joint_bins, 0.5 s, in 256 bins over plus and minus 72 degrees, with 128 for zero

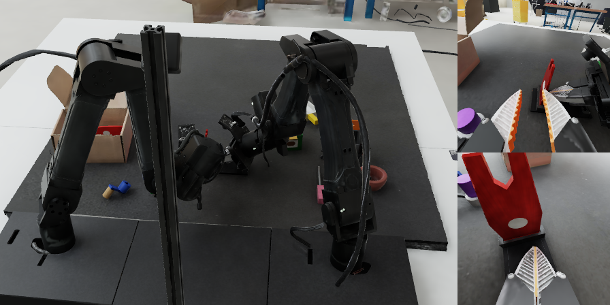R joints 30 121 49 21 -38 -37, 337 -5 20, 19 78 -60, 97 -24 0, 0. L joints -66 114 28 50 -68 -39, 268 48 87, 97 7 -23, 10 -99 9, 25. Camera -727 -118 813, 81 7 -59, 8 -100 0

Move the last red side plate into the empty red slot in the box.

128 128 128 128 128 128 0 126 143 130 144 132 141 73
